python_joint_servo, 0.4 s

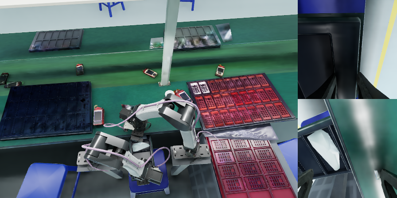R joints 63 109 60 -43 -5 -11, 128 19 17, -8 1 -100, 96 -27 -8, 89. L joints -111 114 44 -20 0 -25, -95 12 -56, 0 0 -100, -100 -6 0, 26. Camera -197 -23 938, 53 -2 -85, -6 -100 -1
right.servo_j([1.098, 1.898, 1.051, -0.747, -0.080, -0.199])
right.gripper.move(0.089)
left.servo_j([-1.943, 1.983, 0.761, -0.352, -0.002, -0.431])
left.gripper.move(0.026)

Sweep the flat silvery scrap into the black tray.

right.servo_j([1.201, 1.862, 0.995, -0.734, -0.170, -0.096])
right.gripper.move(0.090)
left.gripper.move(0.000)
